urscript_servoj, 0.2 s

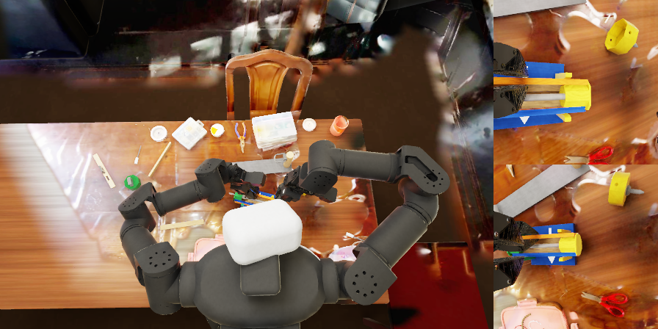R joints -100 -49 96 -130 66 -70 21, 284 -92 225, 1 27 -96, -96 28 7, 12. L joints -47 36 -73 -112 4 47 -58, 331 -21 76, -16 -47 -87, -96 29 2, 9. Camera 28 25 1325, 33 0 -94, -2 -100 0
servoj([-1.7524, -0.8595, 1.6703, -2.2679, 1.1477, -1.2256, 0.3604]) # right
rq_move(221) # right
servoj([-0.8290, 0.6315, -1.2782, -1.9607, 0.0694, 0.8267, -1.0150]) # left
rq_move(231) # left

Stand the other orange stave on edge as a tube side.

rq_move(222) # right
servoj([-0.8255, 0.6319, -1.2765, -1.9632, 0.0703, 0.8332, -1.0088]) # left
rq_move(198) # left
